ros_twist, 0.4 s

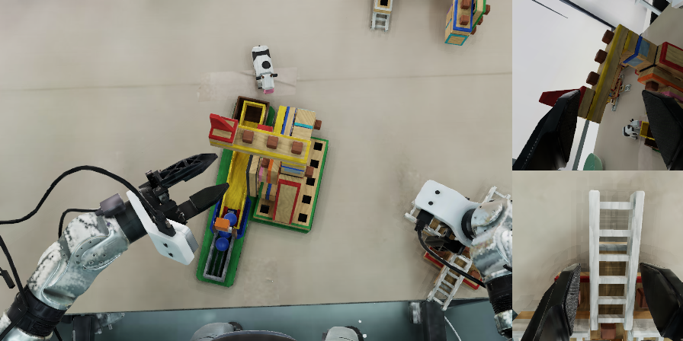R 260 -295 24, 17 23 -96, 82 -58 1, 50. L 288 52 249, 48 -88 -3, -43 -21 -88, 51. Camera 78 5 928, 31 -1 -95, -2 -100 0

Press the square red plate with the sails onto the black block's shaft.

right_twist: {linear: {x: 0.000, y: 0.000, z: 0.000}, angular: {x: 0.00, y: 0.00, z: 0.00}}
right_gripper: {position: 0.051}
left_twist: {linear: {x: -0.009, y: -0.047, z: -0.004}, angular: {x: 0.39, y: -0.49, z: 0.33}}
left_gripper: {position: 0.051}
